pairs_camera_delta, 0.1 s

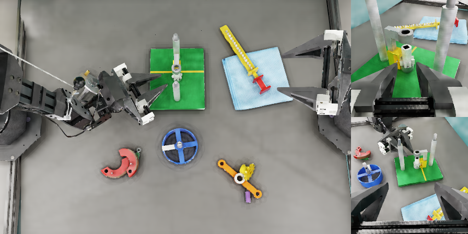R 218 -88 601, -91 -8 41, 17 -97 19, 62. L -38 -90 775, 86 -46 22, 50 85 -15, 24. Camera 805, -3 -20 -98

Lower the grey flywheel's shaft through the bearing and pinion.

R: position x=+0 y=+0 z=+0 rotation rx=-0.1 ry=+0.1 rz=-0.1 | L: position x=-4 y=+3 z=-4 rotation rx=+0.0 ry=+0.6 rz=+0.0 grip=-1
